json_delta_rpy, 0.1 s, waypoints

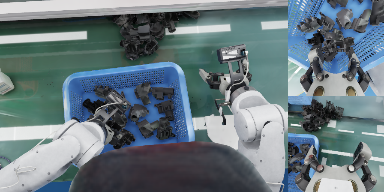R 460 -233 199, 80 15 -58, 16 -99 -3, 121. L 307 106 108, 29 -20 -93, -68 -73 -6, 78. Camera 178 8 1004, 24 -1 -97, -5 -100 0

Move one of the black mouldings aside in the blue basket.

{"left": {"position": {"x": 0.9, "y": -1.3, "z": -8.7}, "rotation": {"roll": -1.2, "pitch": -1.0, "yaw": -0.1}, "grip": 0.64}}
